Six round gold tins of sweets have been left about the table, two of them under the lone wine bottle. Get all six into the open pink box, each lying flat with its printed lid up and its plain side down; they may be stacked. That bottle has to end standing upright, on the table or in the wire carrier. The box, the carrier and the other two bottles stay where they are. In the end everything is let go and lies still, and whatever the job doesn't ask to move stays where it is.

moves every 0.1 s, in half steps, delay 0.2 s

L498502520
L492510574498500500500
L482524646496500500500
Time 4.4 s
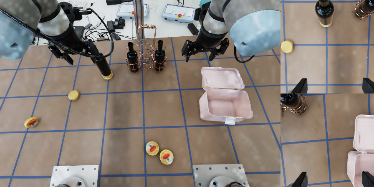C565 R555614336505600506600495495089 L440605332499600505600501502088

L469548712492500498500
L459574752492500498500
L465568704492500498500
L463578692494500498500
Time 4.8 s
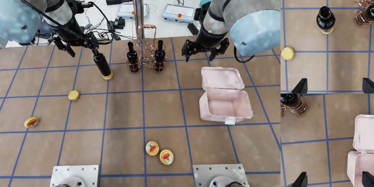C565 R555614336505600506600495495089 L438607346499600504600501502088

L470570648
L478552604
L486536566
L492520536
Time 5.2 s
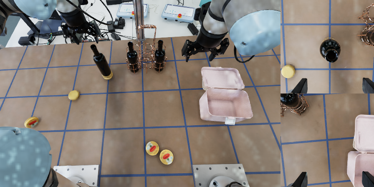C565 R555614336505600506600495495089 L434616370500600501600500502088

L496510518
L498504508
L498502504
hold
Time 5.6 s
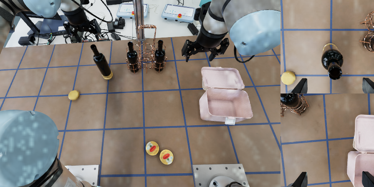C565 R555614336505600506600495495089 L433619376500600500600500502088

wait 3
L504512498
L506524498
L506536496
L508538496
L508540496498500500467
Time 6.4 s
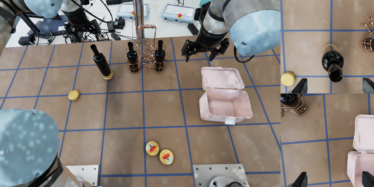C565 R555614336505600506600495495089 L433621376500600500600500502088

L506538496498500500467
L506536496500500500467
L504538496
L504536496500500500475
